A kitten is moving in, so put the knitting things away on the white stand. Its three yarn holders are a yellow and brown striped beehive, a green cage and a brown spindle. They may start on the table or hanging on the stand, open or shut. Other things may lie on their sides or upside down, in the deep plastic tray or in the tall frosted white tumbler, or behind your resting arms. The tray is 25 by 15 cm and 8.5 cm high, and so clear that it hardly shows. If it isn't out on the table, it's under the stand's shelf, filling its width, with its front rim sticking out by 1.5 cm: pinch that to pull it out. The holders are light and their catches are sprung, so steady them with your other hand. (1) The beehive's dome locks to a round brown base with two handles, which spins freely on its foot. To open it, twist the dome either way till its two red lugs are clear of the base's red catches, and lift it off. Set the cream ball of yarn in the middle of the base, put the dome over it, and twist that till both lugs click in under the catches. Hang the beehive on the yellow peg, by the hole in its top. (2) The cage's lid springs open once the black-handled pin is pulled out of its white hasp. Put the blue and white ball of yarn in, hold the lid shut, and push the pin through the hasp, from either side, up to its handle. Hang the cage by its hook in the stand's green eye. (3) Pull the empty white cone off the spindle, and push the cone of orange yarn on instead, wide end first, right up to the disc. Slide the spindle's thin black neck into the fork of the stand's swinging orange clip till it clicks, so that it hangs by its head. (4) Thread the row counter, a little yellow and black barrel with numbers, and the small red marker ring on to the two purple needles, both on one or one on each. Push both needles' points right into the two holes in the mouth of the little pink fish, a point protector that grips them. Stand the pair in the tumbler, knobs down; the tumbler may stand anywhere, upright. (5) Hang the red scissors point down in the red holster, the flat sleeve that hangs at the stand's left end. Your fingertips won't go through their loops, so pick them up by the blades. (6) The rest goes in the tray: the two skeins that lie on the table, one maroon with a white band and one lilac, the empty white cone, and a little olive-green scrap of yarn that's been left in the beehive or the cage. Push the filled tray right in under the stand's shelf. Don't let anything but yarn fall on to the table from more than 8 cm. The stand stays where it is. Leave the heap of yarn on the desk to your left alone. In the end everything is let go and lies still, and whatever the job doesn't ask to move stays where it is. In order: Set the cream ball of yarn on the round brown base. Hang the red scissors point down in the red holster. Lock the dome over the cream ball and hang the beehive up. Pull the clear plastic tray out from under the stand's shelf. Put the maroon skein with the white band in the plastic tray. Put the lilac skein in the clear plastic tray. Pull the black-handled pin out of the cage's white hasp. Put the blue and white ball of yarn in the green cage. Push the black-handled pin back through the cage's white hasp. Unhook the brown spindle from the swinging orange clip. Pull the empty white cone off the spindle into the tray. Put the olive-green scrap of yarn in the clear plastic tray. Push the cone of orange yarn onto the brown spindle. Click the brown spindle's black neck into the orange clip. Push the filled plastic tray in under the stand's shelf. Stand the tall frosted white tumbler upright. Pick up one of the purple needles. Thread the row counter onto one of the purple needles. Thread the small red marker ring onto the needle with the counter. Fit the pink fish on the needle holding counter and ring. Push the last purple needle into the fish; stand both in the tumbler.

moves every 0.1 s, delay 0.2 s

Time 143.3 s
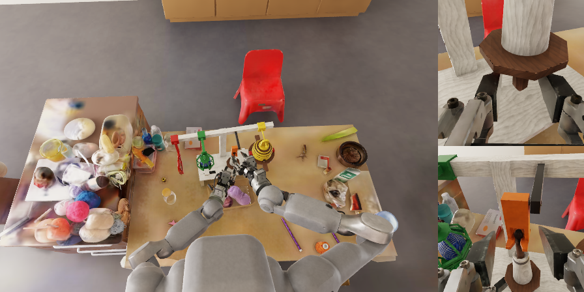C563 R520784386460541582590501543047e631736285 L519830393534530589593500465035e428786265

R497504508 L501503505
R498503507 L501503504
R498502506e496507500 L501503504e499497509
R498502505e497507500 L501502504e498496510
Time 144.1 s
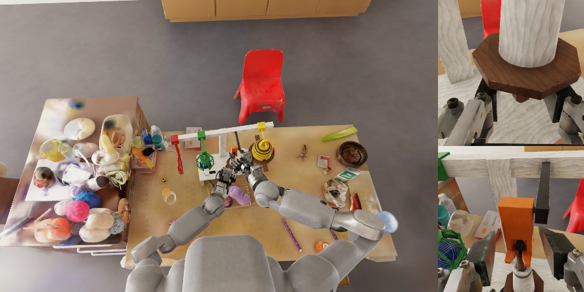C563 R518786391460541582590501543047e628740288 L520831397533530590594500465035e430785270

R501499502 Le497498503
R501499501 Le497498503
R501498501
R501498501 L499502500
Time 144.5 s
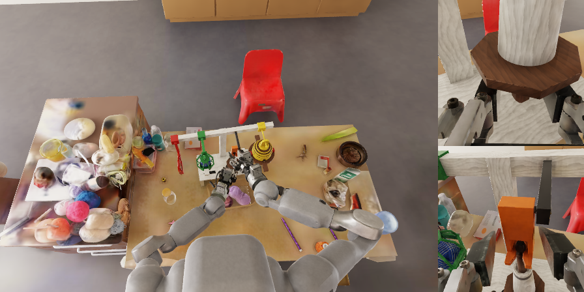C563 R517787392460541582590501543047e627740288 L520831397533530590594500465035e430784271

R501498501 L499502500
R501499501
R501498501
hold
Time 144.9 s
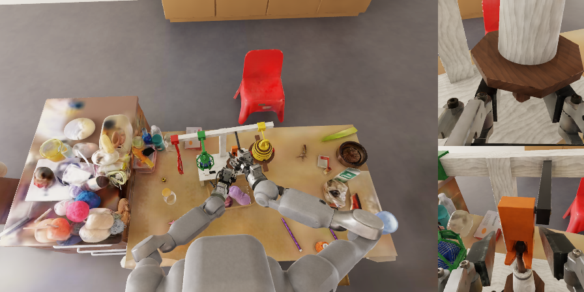C563 R517787392460541582590501543047e627740288 L520831397533530590594501465035e430784271

hold
R501499501500500500460 L499500500500500500464
R501499501500500500460 L499500500500500500464
R501500501500500500464 L500500500500500500476
R499499500500499500471 L500500500500500500484
R499499500500500500470 L500500500500500500484
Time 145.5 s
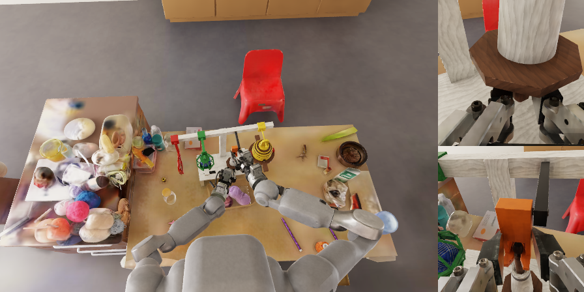C563 R518787392461541582590501543030e627740288 L520831397533530590594501465017e430784271

R499499500500500500470 L500500500500500500484
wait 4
L500498497
L501497495
L502497492
